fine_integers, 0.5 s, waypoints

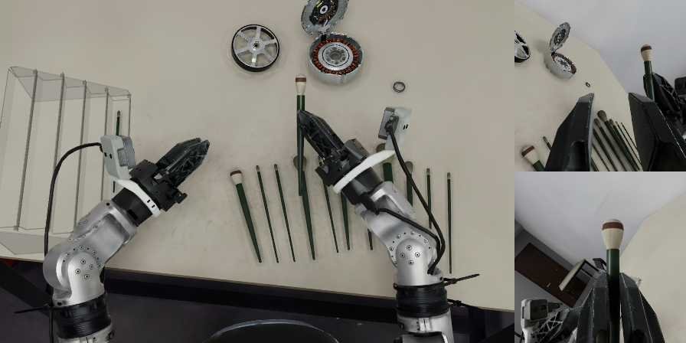R 395 -71 193, 81 56 19, 47 -43 -77, 10. L 375 73 173, 68 -74 3, -56 -48 68, 26. Camera 0 4 849, 44 -1 -90, -7 -100 -2
39515,-7091,19297,-15069,2271,-13425,955,37495,7339,17333,16736,-714,12243,2557

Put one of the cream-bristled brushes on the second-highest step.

40009,-2481,21918,-12974,1860,-13029,0,36446,5313,19258,14346,-495,11593,2612
